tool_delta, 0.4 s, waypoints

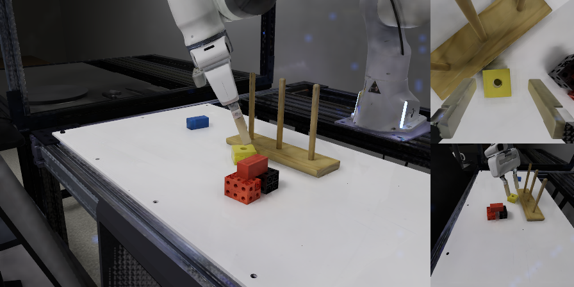R 63 277 848, 38 92 2, 3 1 -100, 76. Camera 352, 0 34 94, 100 0 0

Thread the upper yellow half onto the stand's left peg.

R496490511503505490501
